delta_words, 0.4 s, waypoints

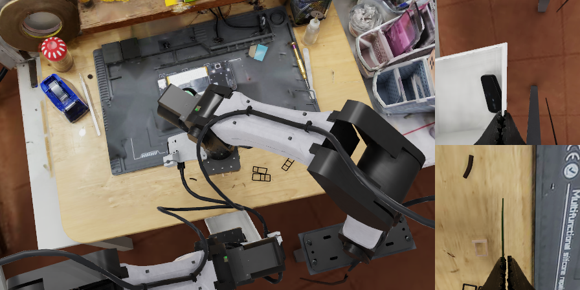R -30 829 221, 1 100 -1, -14 1 99, 5. L 0 898 45, 14 96 23, 25 19 -95, 3. Camera 868, -4 96 29, 100 5 0

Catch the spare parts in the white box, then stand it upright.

R right 8 up 3 near 1 ccw 1 close 4 L right 11 near 2 tipnear 2 cw 1 close 2
